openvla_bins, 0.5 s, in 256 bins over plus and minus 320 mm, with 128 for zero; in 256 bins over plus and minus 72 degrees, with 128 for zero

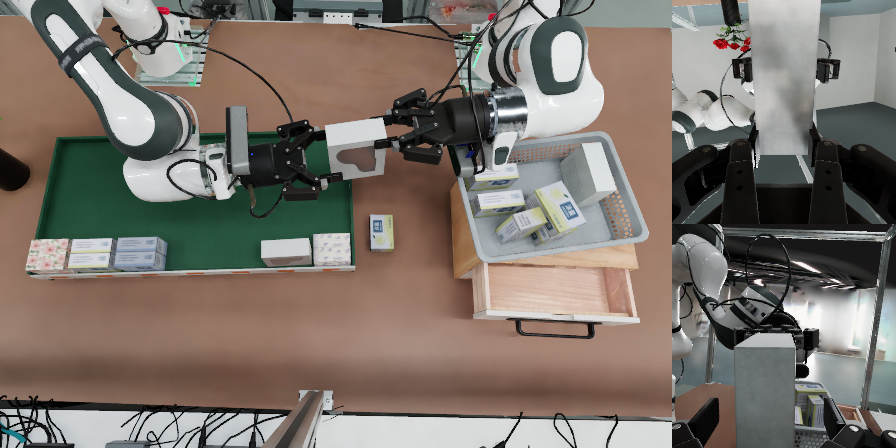R 7 -121 694, 99 -14 -1, 13 90 -41, 88. L 70 -151 656, -99 14 0, 13 91 -40, 40. Camera 1071, 0 -32 -95

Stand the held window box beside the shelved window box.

128 128 128 128 128 128 253 128 128 128 128 128 128 1
